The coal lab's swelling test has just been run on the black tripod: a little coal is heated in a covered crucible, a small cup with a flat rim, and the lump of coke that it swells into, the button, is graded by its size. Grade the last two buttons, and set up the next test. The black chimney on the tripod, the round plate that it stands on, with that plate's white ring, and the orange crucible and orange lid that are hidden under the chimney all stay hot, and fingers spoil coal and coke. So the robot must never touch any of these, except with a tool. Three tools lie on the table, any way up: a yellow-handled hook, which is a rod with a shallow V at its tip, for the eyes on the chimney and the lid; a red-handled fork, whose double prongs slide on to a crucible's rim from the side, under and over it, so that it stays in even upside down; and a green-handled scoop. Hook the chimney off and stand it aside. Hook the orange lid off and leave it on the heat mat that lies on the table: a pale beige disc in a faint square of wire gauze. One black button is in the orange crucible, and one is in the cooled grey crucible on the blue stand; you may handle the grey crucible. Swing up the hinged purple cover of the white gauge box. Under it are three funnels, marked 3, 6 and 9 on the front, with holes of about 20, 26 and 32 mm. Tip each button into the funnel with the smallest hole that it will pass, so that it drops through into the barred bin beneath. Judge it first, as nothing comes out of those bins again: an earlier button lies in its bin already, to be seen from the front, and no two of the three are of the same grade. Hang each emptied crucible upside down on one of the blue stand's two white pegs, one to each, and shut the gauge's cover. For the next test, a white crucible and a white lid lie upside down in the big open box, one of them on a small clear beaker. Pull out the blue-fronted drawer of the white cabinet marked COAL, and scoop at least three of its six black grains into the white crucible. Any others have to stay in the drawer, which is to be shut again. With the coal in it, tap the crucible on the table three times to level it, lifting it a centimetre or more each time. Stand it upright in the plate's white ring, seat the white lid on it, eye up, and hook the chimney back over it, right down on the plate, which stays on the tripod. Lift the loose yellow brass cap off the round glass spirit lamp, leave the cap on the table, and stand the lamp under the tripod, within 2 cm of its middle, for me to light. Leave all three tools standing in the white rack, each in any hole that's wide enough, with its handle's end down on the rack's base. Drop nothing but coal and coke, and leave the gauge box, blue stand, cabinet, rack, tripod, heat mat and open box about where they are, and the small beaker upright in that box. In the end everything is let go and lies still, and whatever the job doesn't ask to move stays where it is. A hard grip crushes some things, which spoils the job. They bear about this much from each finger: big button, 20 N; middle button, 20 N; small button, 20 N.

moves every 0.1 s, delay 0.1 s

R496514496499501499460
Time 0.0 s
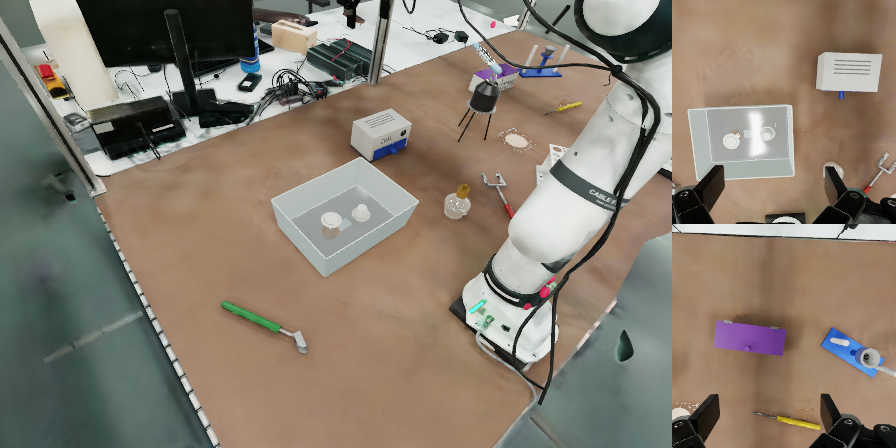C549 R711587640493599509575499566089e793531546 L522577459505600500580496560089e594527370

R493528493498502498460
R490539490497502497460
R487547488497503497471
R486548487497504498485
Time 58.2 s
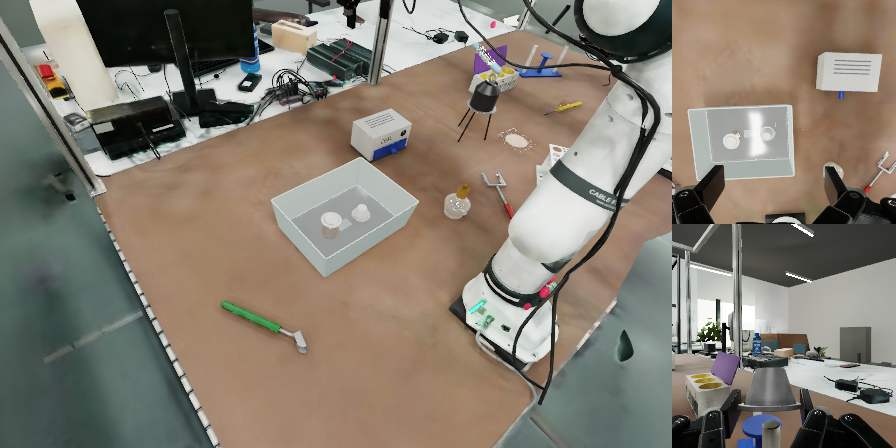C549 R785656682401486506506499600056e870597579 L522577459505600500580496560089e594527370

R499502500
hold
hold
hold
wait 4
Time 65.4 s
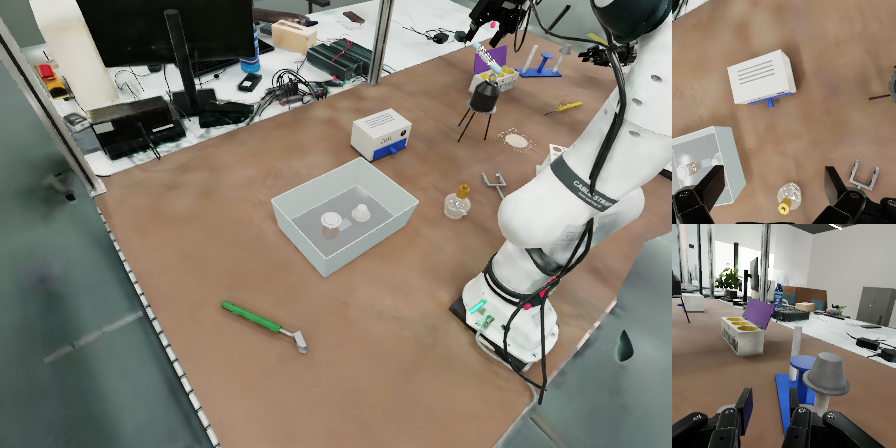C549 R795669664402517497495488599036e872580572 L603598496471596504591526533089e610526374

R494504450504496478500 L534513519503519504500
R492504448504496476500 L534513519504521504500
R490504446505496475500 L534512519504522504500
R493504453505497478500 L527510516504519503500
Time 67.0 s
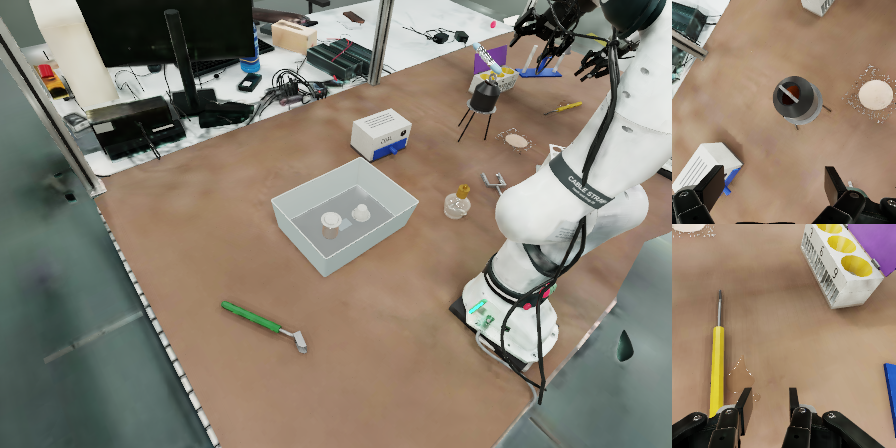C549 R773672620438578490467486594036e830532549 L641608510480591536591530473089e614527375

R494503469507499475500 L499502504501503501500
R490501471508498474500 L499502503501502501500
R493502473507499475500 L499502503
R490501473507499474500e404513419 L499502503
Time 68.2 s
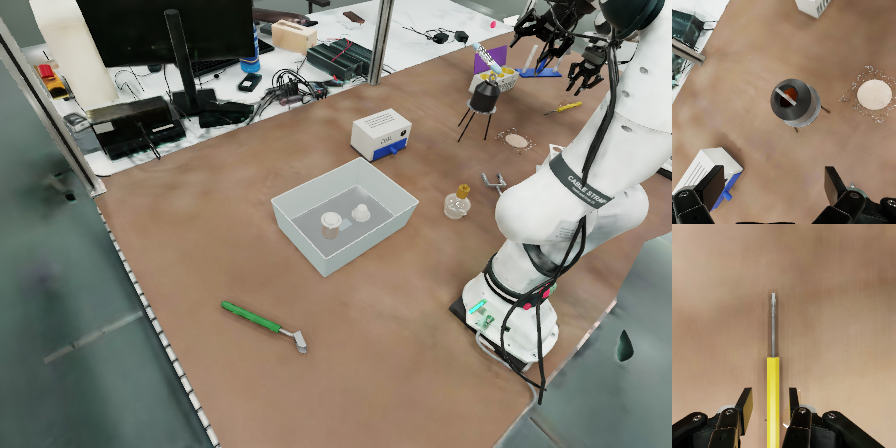C549 R757676595484598492453499588036e779533511 L642608511481591538590531471089e614527375

R491492499504502494500 L498500501
R491491500504502494500 L498500501
R491490501504502494500 L498500501
R490490501504502494500
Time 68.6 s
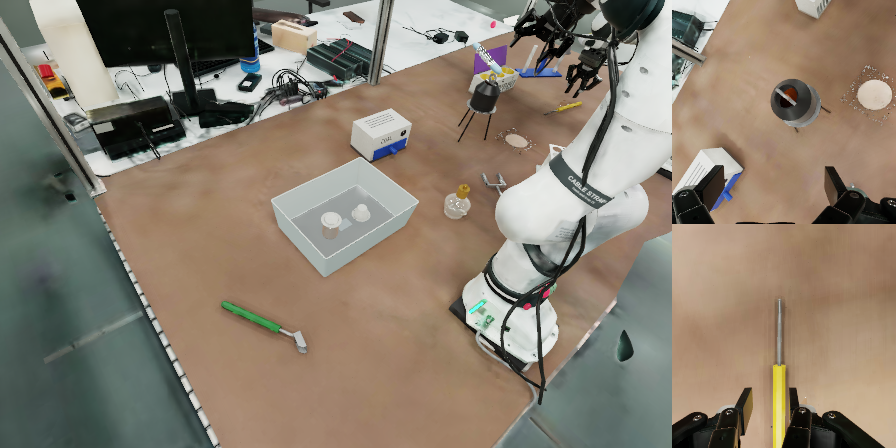C549 R755677591490599493452501588036e776535506 L641608511481591538590531471089e614527375

R491490502504502495500
R493491504504502496500
R495491506504502497500
R497490507504503498500
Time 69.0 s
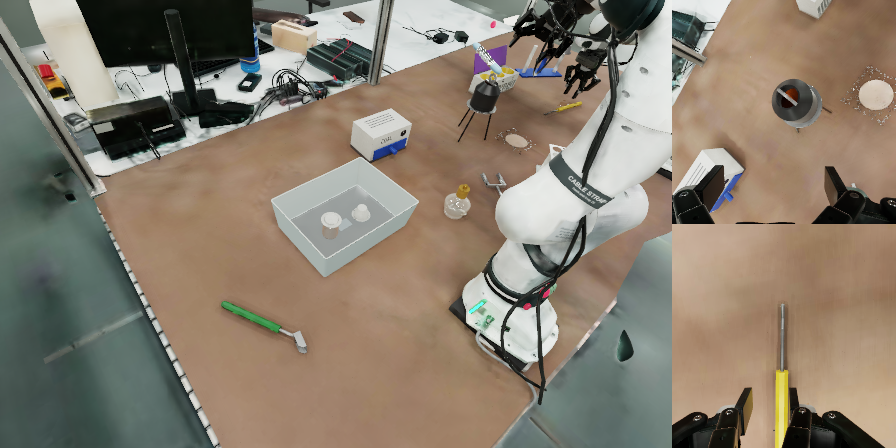C549 R753677590493600494452502588036e775536504 L641608512481591538590532471089e614527375

R496490507503503499500
R496490507503503499500
R496490507503503499500
R496490507503503499500
R496490507503503499500
R496490507503502499500
R496490507503502499500
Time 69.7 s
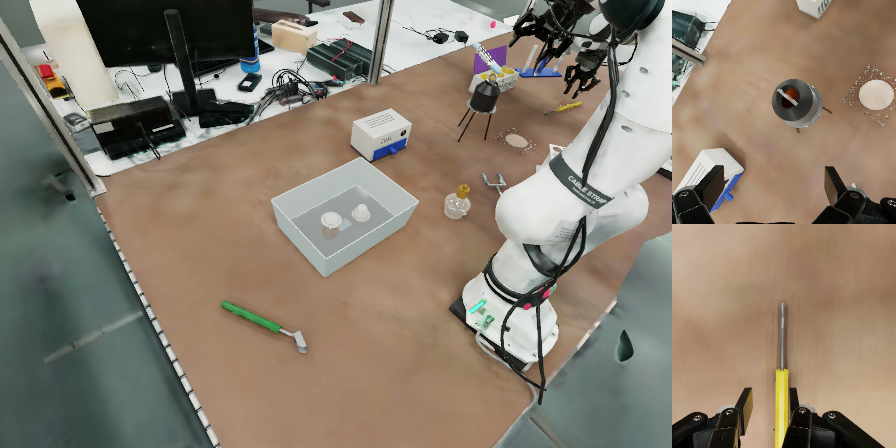C549 R753677590493600494452502588036e775537503 L641608512481591538590532471089e614527375

R496491506503502499500
R497491505503502499500
R497492505502502499500
R498492505
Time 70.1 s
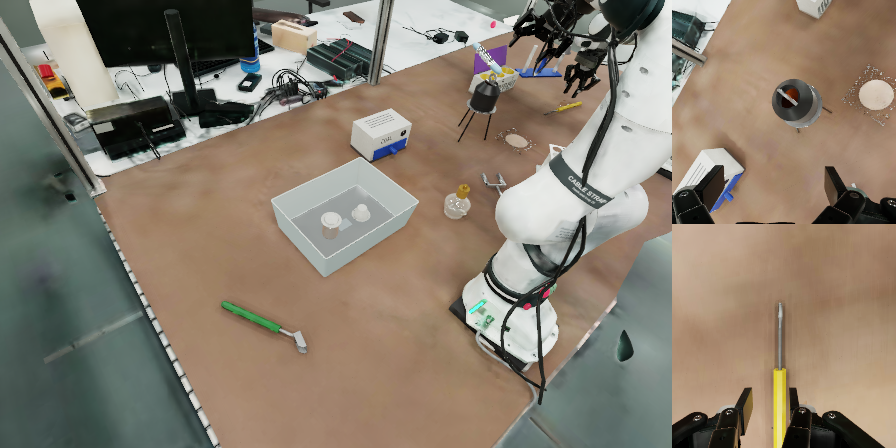C549 R753677591494600495452502588036e774537502 L641608512481591538590532471089e614527375

R498492505
R498492505
R498492505
R498492505
R498492505
R498492506
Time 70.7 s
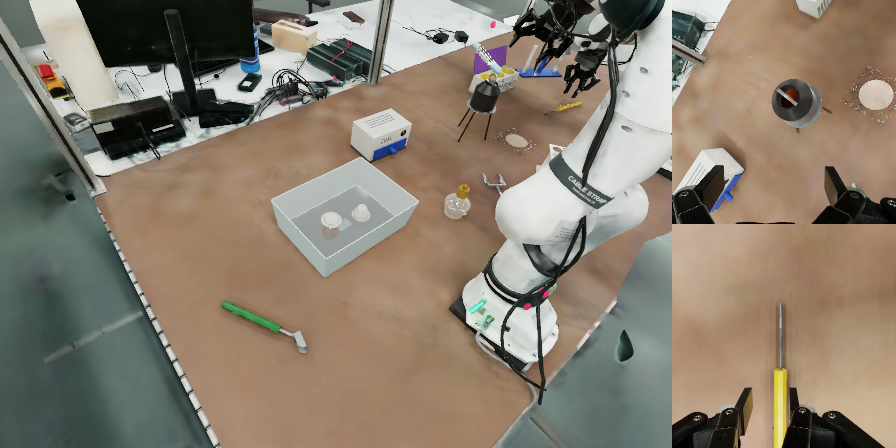C549 R753677591494600495452502588036e774538502 L641608512481591538590532471089e614527375

R498493505
R498495503
R499497502
R499497501
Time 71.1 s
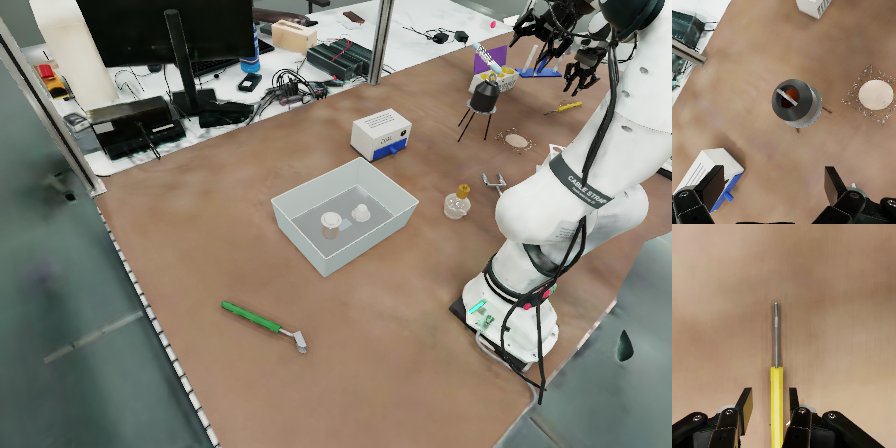C549 R753675592494600496453501588036e773538500 L641608512481591538590532471089e614527375

R500498501
R499498501
R499498501
R499498501
R499498501
R499498501
R500498501
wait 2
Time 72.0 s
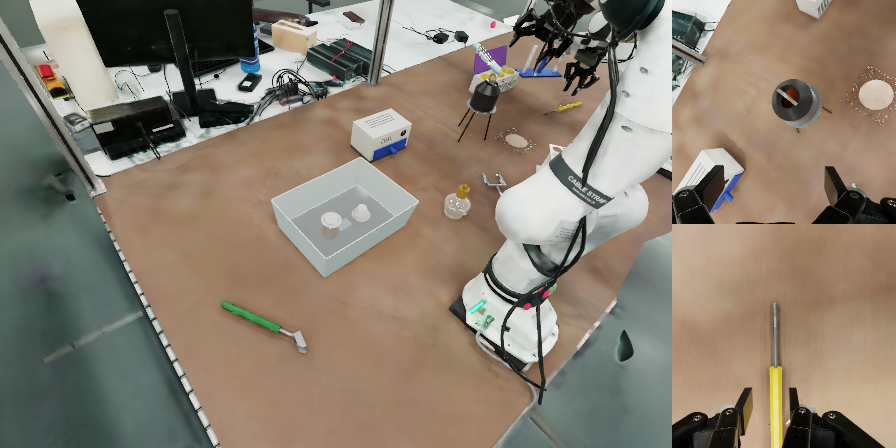C549 R752675592494600496454501589036e773539500 L641608512481591538590532471089e614527375

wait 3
R502512500
R505524500
R507535500500501500500
R506539501
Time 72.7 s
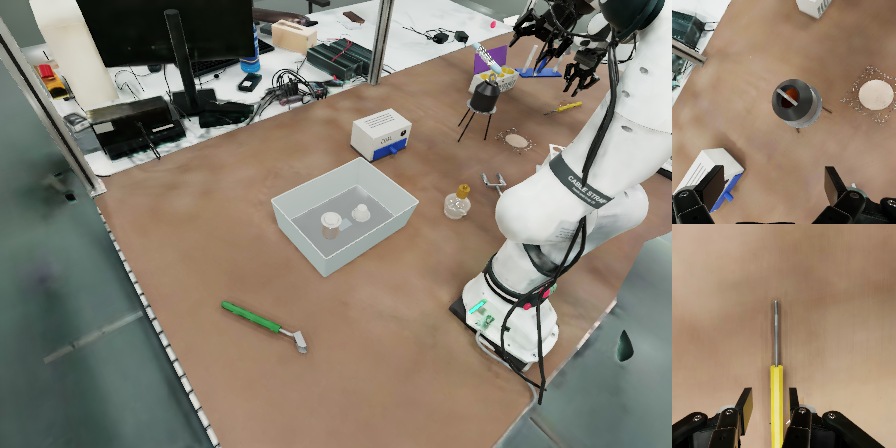C549 R753677592496600497453501588036e772539501 L641608512481591538590532471089e614527375

R502531500500502504500
R497525501500500505500
R492520501500499506500
R490515501500499507500
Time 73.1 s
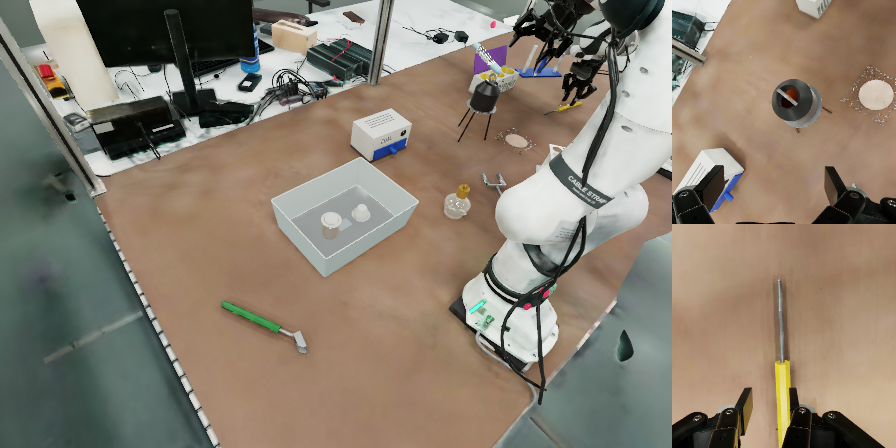C549 R757687592500600497456503590036e766542506 L641608512481591538590532471089e614527375

R489514502500499507500
R488511503500498506500
R488510503500498506500
R488510504501498506500
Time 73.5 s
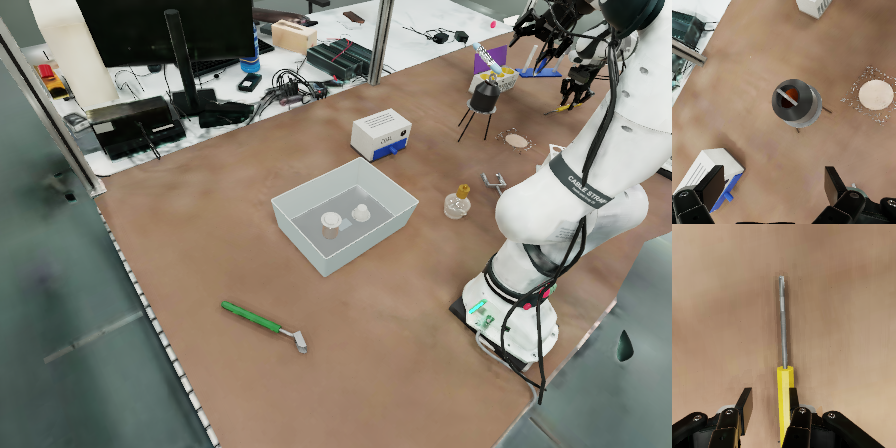C549 R757691591499600496457503590036e764543509 L641608512481591538590532471089e614527375

R489510504501498505500
R490510505501498505500
R491509504501498504500
R492507505502498504500
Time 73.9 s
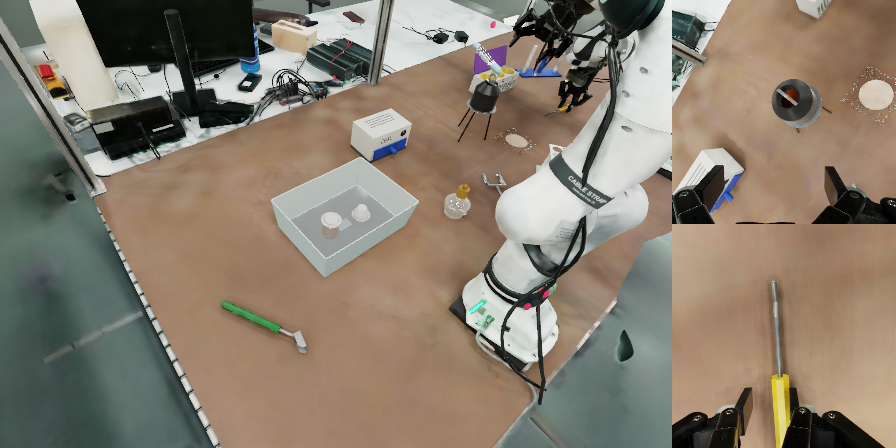C549 R756693590497600495456503590036e762543511 L641608512481591538590532471089e614527375

R493504506502498503500
R493502507502498503500
R493502507502498503500
R493502507502498503500
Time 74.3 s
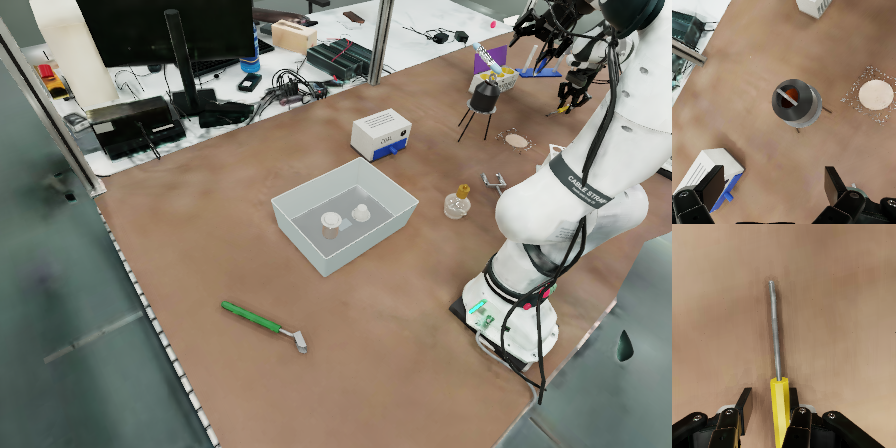C549 R756694590497600495456503590036e762544512 L641608512481590538590532471089e614527375

R493502507502498504500
R493501507502498504500
R492501507502499504500
R492501507502499503500
R492501507502498503500
R492501507502498503500
R493501506502499503500
R493501506502499503500
R493501506502499503500
R493501506502499503500
R493501506502499503500
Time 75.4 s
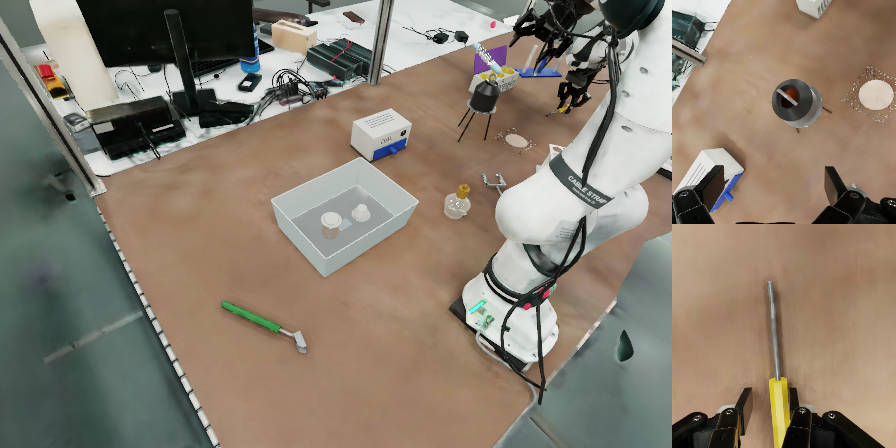C549 R756694590497600495456503590036e762544512 L641608512481590538590532471089e614527375

R494501506502498503500
R496501504501498502500
R498501502
R498500501
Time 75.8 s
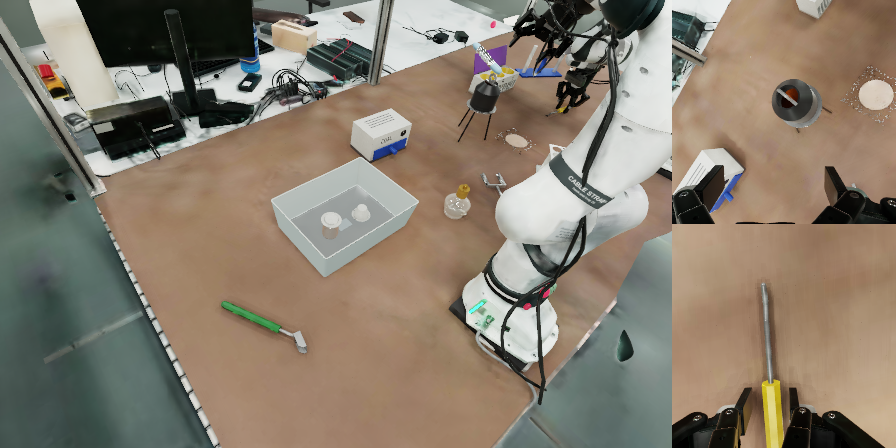C549 R755695592495600496455501589036e761544513 L641608512481590538590532471089e614527375

R498500501
R498500501
R498500500
hold
R498500500500500501464
R498499501500500501464
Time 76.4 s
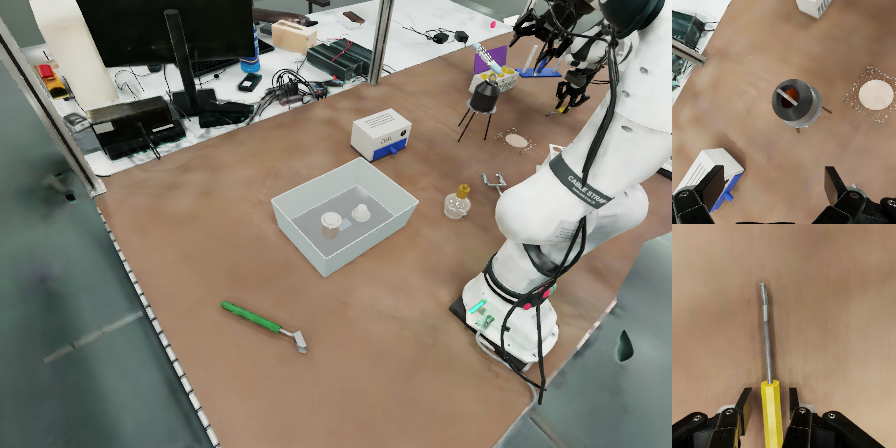C549 R755695592495600496455501589034e761544513 L641608512481590538590532471089e614527375

R498499501500500501466
R498499501500500501481
R499500500500500501484
R499500500500500501484
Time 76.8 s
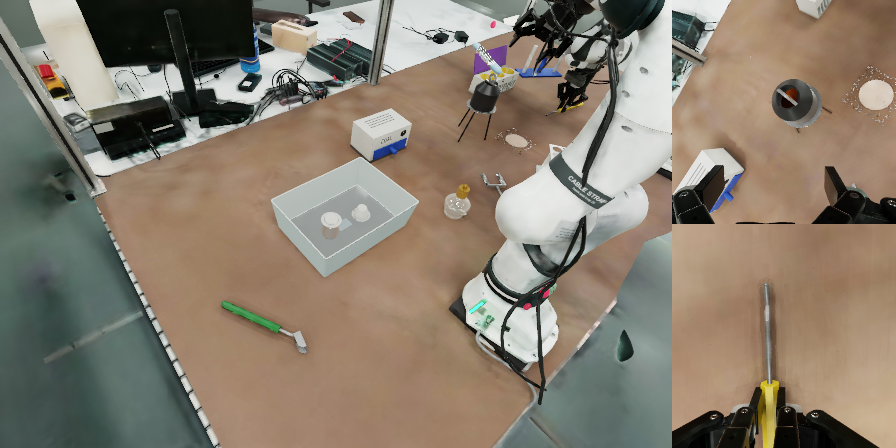C549 R755695592495600496455501589016e761544513 L641608512481590538590532471089e614527375

R499500500500500501484
hold
hold
hold
hold
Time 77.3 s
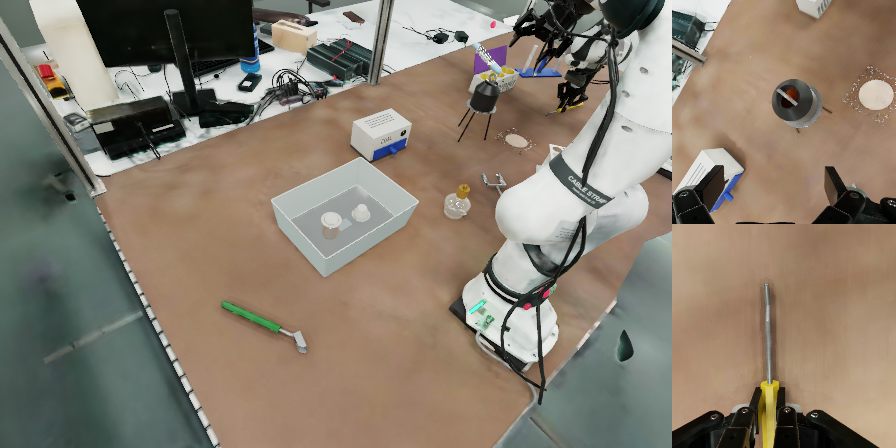C549 R755695592495600497455501589016e761544513 L641608512481590538590532471089e614527375

hold
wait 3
R499484499 L504508499506499504500
R499469499 L508516499512498508500
R499455498 L511524496517498511500
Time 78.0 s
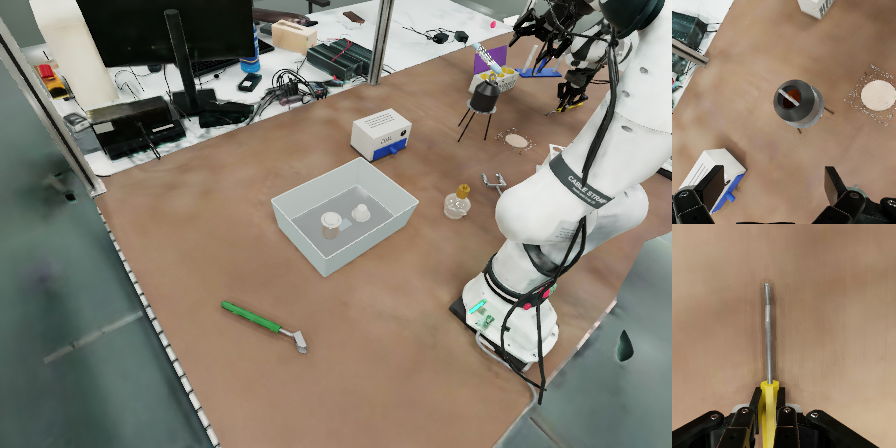C549 R755693594495600498454499589016e763543512 L641609512477588542589536473089e614527375

R498448491 L514530491518498512500
R500463483497502501490 L511522490513499508500
R503481481496502500490 L507521488513499508500
R507495482496502498490 L503520489515499509500
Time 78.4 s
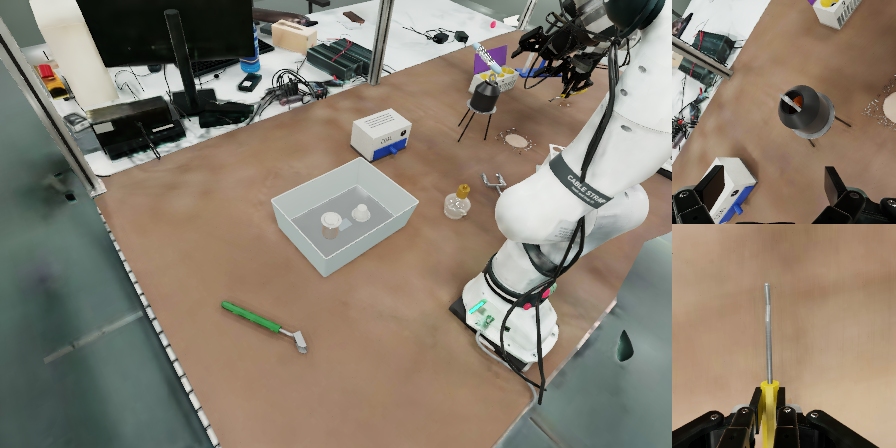C549 R752680595492600500454496589016e770539507 L644618510466577554585550481089e615527375

R509501486496502497490 L500525486518499510500
R508500489497502498490 L502529481517500509500
R507500489497502498490 L502525482513500507500
R507500490497502498490 L499520483510500506500
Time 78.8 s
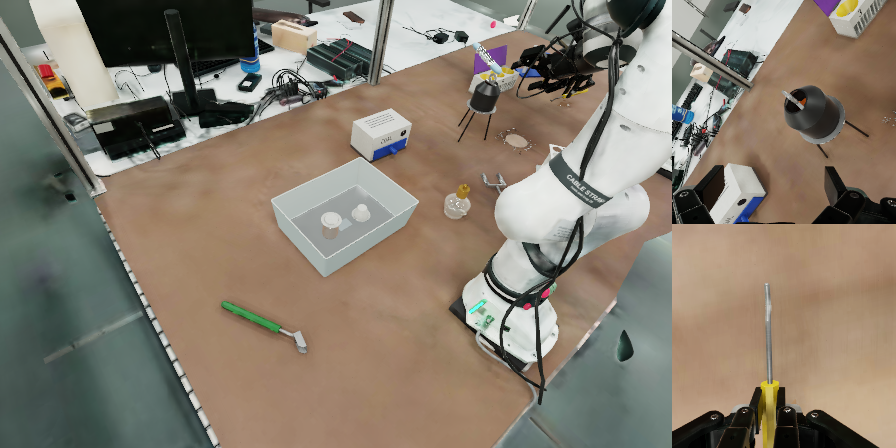C549 R753680594492600499454497589016e772538506 L644624507460564565580560490089e616527374

R507500490497502498490 L496513487508500505500
R506499490497502498490 L495510489508499505500
R506499490497502498490 L496508490507499504500
R506499490497502498490 L497506491506499503500
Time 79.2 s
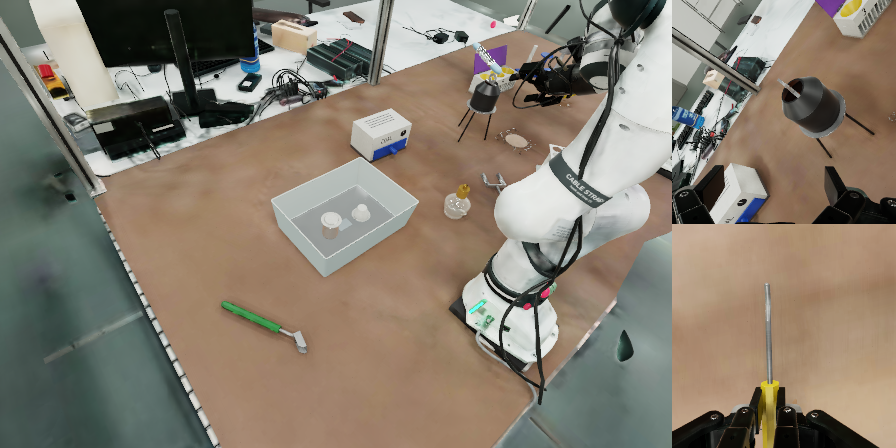C549 R753680594492600499454497589016e772538506 L643629503457557570577564495089e617527374

R506499490497502498490 L499506492505500503500
R506499490497502498490 L498505493505500503500
R505500491497502498490 L498505493505499503500
R502500492e502499497 L498505493505499503500
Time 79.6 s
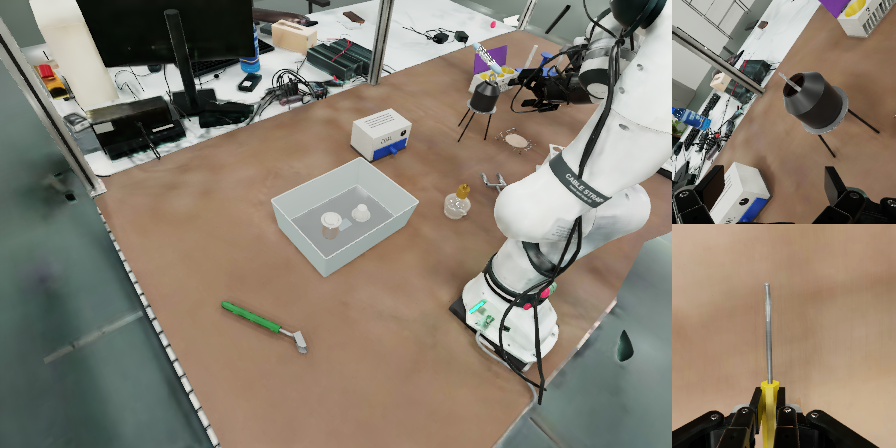C549 R754680593494600498454499589016e773537505 L642632501456553573575566497089e617527374

R501500495e500500498 L500503495504499502500
R501500498 L501502498
L502500499
hold
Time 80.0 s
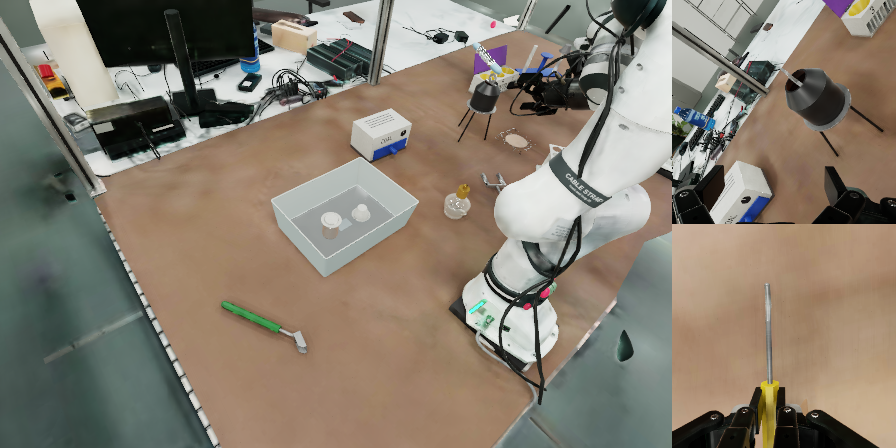C549 R754680592494600497455500589016e773537505 L641633499455550574574567499089e617527374

hold
hold
hold
hold
hold
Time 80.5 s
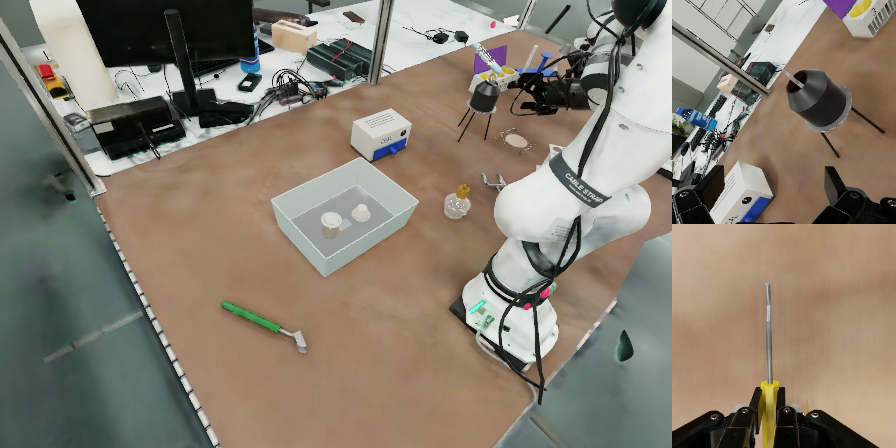C549 R754680592494600496455501589016e773537505 L642632499455549574574567501089e617527374

L500502501
L499502501
L498502502
L498501502
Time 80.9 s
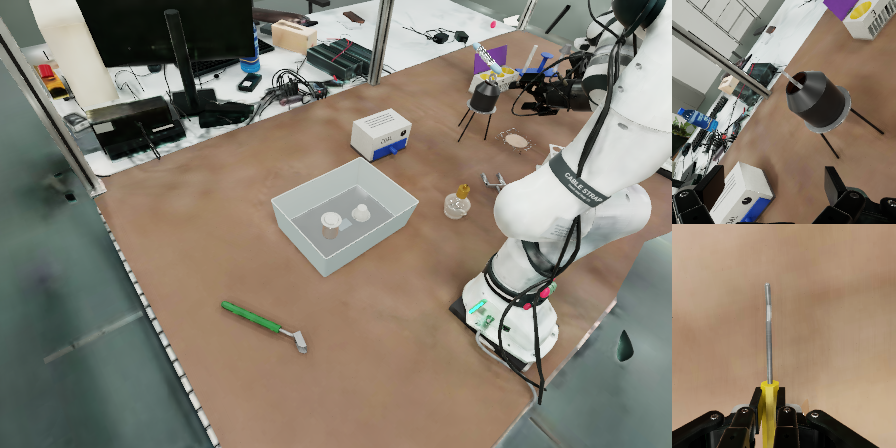C549 R754680592494600496455501590016e773537505 L642632499454549574574568501089e618527374

L498501502
R498499500e501500498 L498501502
R489495498500499501490e504498498 L498501502
R477489495500498502490e509496496 L498501502
R461482490499496503490e515493496 L498501502
R445475485498495504490e522489497 L499500501
